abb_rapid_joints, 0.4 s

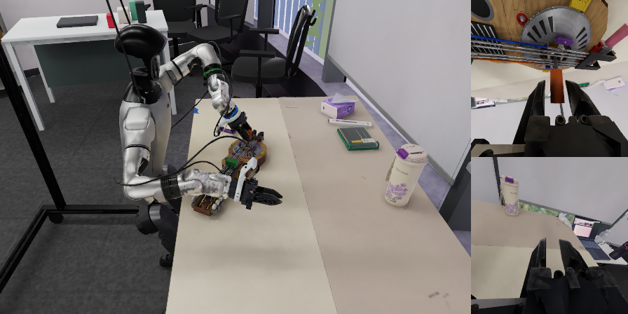R joints -9 -64 -5 -9 50 22 -15, 376 -322 166, 97 -16 -16, -12 -96 25, 21. L joints -114 53 -115 -23 38 -3 -48, 323 69 105, 57 -4 -82, 21 97 9, 32. Camera 257 -963 768, 1 81 -59, 100 -2 0
T_ROB_R: MoveAbsJ [-9.4,-64.0,-5.0,-9.3,49.9,21.8,-14.7], vmax, fine, tool0;
T_ROB_R: g_MoveTo 20.7;
T_ROB_L: MoveAbsJ [-113.6,53.4,-114.8,-23.3,38.3,-2.9,-48.3], vmax, fine, tool0;
T_ROB_L: g_MoveTo 32.0;

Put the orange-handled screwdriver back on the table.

T_ROB_L: MoveAbsJ [-113.7,53.4,-114.8,-23.2,38.1,-2.8,-48.3], vmax, fine, tool0;
T_ROB_L: g_MoveTo 2.6;
